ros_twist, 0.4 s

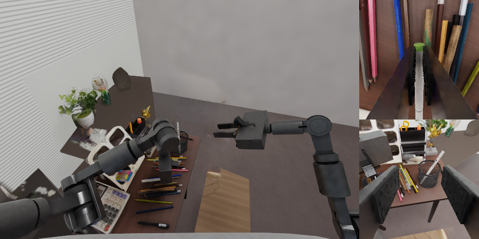R 552 -165 259, 41 79 -46, 89 -45 0, 45. L 473 53 46, 0 -1 -100, -99 -12 0, 6. Base. Camera 57 0 746, 76 -1 -65, -1 -100 0

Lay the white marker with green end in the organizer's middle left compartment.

right_twist: {linear: {x: 0.000, y: 0.000, z: 0.000}, angular: {x: 0.00, y: 0.00, z: 0.00}}
right_gripper: {position: 0.045}
left_twist: {linear: {x: -0.035, y: 0.054, z: 0.242}, angular: {x: -0.59, y: 0.06, z: -0.59}}
left_gripper: {position: 0.001}
cmd_vel: {linear: {x: 0.000, y: 0.000}, angular: {z: -0.003}}
